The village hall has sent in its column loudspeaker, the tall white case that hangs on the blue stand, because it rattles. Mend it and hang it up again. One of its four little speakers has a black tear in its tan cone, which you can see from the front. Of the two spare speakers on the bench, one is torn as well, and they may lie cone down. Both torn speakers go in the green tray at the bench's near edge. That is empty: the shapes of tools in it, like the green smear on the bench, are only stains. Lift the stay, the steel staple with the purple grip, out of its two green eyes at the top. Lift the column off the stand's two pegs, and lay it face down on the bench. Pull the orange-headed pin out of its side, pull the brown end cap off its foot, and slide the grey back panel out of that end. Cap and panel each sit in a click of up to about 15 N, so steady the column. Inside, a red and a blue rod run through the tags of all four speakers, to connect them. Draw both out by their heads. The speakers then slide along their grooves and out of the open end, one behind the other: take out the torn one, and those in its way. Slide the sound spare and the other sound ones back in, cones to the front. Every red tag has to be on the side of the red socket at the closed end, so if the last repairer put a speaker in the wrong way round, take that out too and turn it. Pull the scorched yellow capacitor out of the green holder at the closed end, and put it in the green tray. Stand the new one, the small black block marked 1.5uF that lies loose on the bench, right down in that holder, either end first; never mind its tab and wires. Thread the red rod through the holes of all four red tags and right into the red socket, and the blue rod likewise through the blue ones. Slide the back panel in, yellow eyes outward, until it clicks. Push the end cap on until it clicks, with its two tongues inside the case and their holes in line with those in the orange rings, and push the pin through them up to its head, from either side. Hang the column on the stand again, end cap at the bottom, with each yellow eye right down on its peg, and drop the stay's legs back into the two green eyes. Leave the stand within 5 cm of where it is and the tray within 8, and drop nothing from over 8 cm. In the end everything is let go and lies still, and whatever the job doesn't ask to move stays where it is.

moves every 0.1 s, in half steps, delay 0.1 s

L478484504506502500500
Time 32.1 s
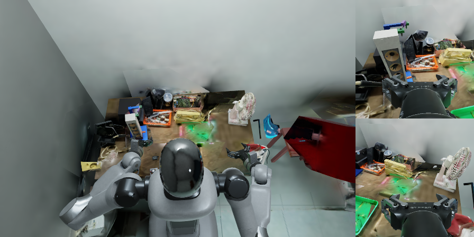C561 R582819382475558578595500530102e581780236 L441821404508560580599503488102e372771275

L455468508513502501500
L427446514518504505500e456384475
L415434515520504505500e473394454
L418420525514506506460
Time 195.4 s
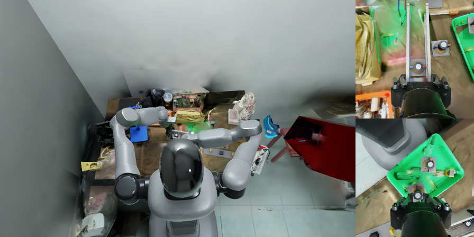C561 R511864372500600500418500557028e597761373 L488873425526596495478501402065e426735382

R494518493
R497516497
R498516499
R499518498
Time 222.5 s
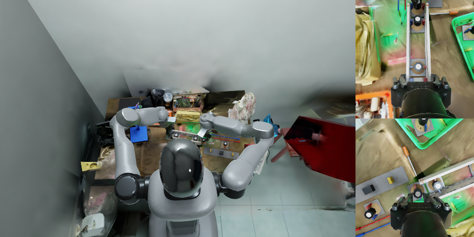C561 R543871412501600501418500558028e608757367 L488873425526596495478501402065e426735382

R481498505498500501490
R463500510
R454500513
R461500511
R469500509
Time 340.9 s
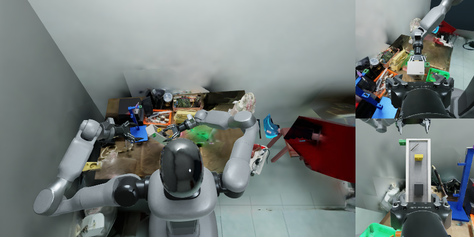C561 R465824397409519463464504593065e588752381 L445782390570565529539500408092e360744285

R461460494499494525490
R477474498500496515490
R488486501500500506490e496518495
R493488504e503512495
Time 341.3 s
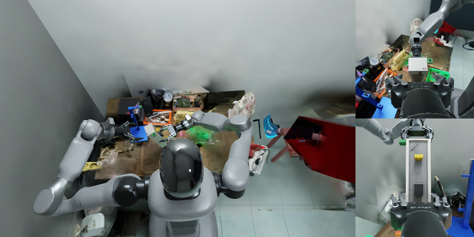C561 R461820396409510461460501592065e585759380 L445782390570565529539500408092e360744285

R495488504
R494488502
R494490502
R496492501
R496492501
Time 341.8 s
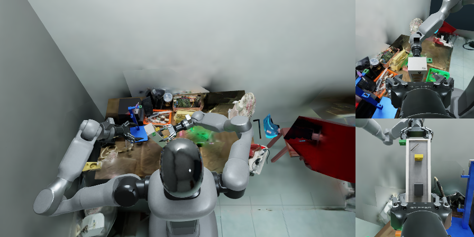C561 R461819397408509461461501592065e585760379 L445782390570565529539500408092e360744285

R496494501
R498496501
hold
hold
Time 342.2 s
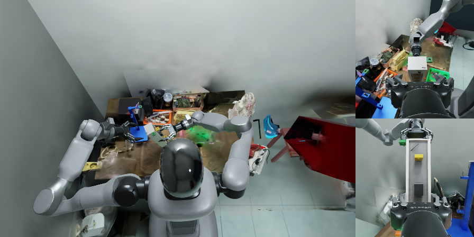C561 R460819397408509461461501592065e585760379 L445782390570565529539500408092e360742286

hold
L513514509
L527526515499500502500
L535538513
L536538511
L522526504
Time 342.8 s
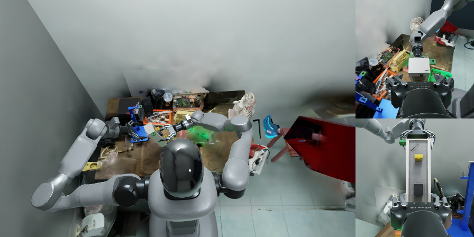C561 R460819397408509461461501592065e585760379 L451787394569566530539500408092e359738291

L519522503
L521522507
L522524504
L515516502
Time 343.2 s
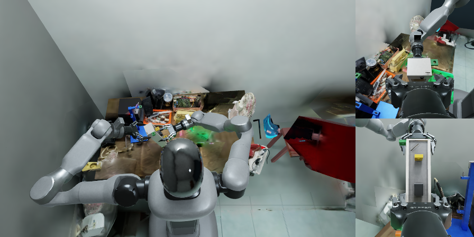C561 R460819397408509461461501592065e585760379 L455791395569566530539500408092e358733294

L511514501
L511514501
L511514501
L511512501
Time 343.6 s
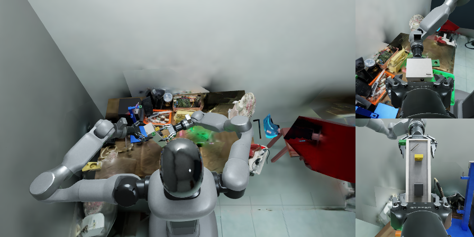C561 R460819397408509461461501592065e585760379 L457793396569566529539500408092e358730298

L511512501
L511512501
L506510500
L502506499
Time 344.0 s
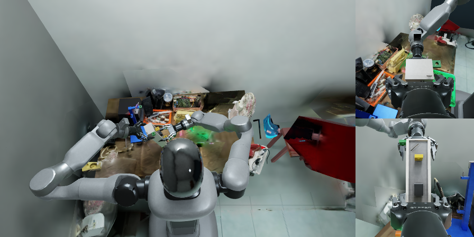C561 R460819397408509461461501592065e585760379 L459795397569566529539500408092e358728300

hold
L498502501500500500460
L498502501500500500460
L498502501500500500460
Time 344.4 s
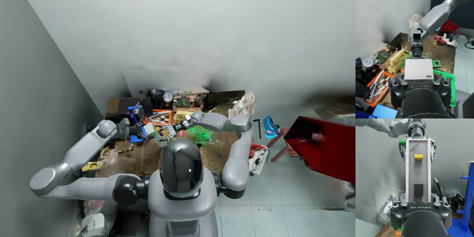C561 R460819397408509461461501592065e585760379 L459795397570566529539500408065e358728301

L500500500500500500460
L500500500500500500460
L498500501500500500460
L498500501
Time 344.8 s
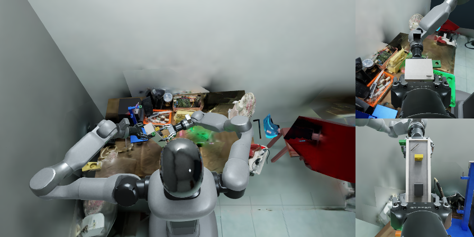C561 R460819397408509461461501592065e585760379 L459795397570566529538500408065e358728301

L500500500
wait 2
R500500500500500500528
R500500500500500500528
R500502500500500500525
R503510497499498498509 L503492503
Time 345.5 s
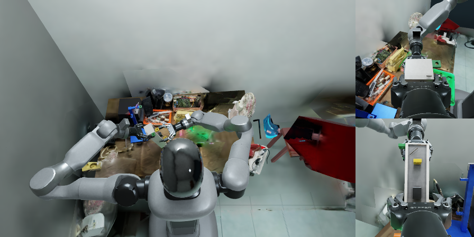C561 R460817397408508461461500592091e585760379 L459796396569566528539499408065e358728300

R503510497 L503492503
R502508499 L502494501
R501506498 L501496502
hold
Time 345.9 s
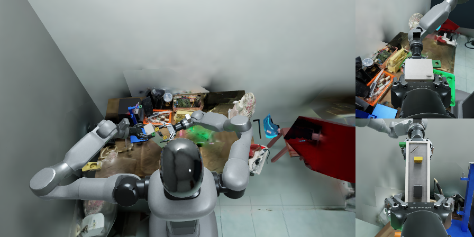C561 R460818397408508461461500592092e586760379 L459796396569566529539500408065e358728300

R525500510
R550496522
R565502538503506495500
R565504546506510492500e549504476
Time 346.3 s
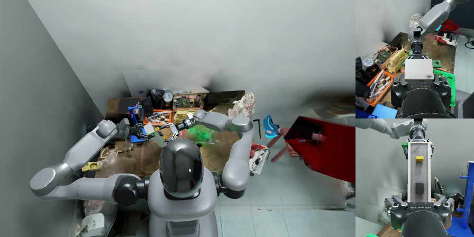C561 R467819400408509461461501592092e589760378 L459796397569566529539500408065e358728300

R556504538506508492500e545508475
R535512538507516488500 L491502505498490501490
R521530538512520476500 L481502507496482501490
R518532536515522473500 L474504509495472504490
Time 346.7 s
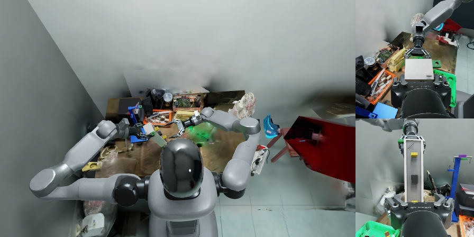C561 R476824408407523473472499596092e597757374 L457796398567567533545499411065e358730298

R518530536515522473500 L472504510493466504490
R519532532513520473500 L470504510493464504490
R517530533513520473500e528480488 L470504510493466504490
R512522528511516478500e522488488 L468506511495464504490
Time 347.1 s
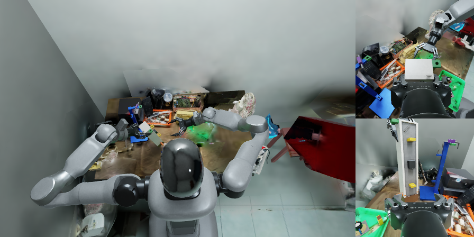C561 R479831416410541489485494599092e603751373 L451797401556570544564496423065e358734292

R508510521508512485500 L466506512495464504490
R503504512506506492500 L465508508493464506490
R503498503 L463510510491462507490
L465510508491464507490
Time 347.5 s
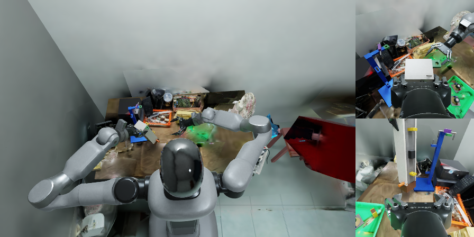C561 R480834419413550498492490599092e605749372 L442798405539573556585495447065e358731291

L467508509491466507490
L465508510491464507490
L466508512493466506490
L466506513493466506490
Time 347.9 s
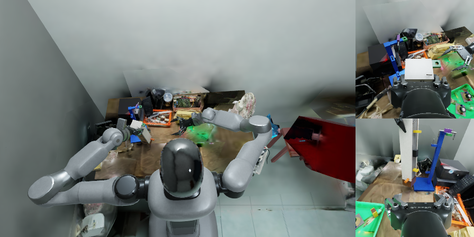C561 R480834419414550498492490599092e605749372 L434800407521578559596496472065e358730295

L463504516493464506490
L463502516495464505490
L461504517495464505490
L465504524495470505490
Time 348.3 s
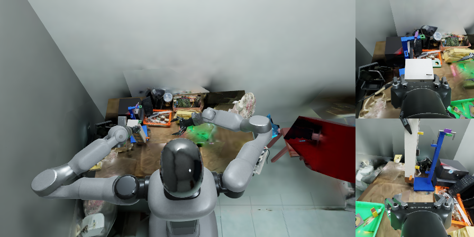C561 R480834419414550498492490599092e605749372 L426801410502581558600498499065e358730304

L473504528497478505490e506484552
L475504530497482505490e506478544
L480504518497488505490
L486502516
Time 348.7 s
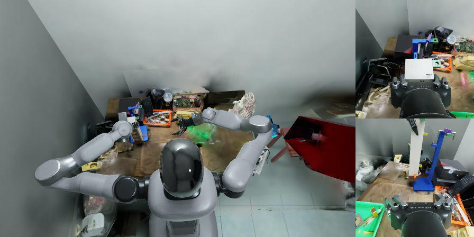C561 R480834419414550498492490599092e605749372 L423801414493583556599500513065e359729312

L492502515
L494504516
L495504514
L493504512
